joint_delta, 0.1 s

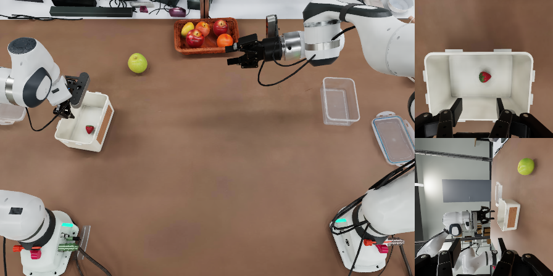R joints 2 14 22 -120 94 117 -43, 505 -85 335, -3 98 -17, 1 -17 -99, 60. L joints -8 -15 -2 -153 1 140 90, 405 475 165, 1 2 -100, -98 18 0, 56. Camera -156 -3 1145, 41 -1 -91, -1 -100 0

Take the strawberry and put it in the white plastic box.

R500500500500500500500501 L492496504515481480511499
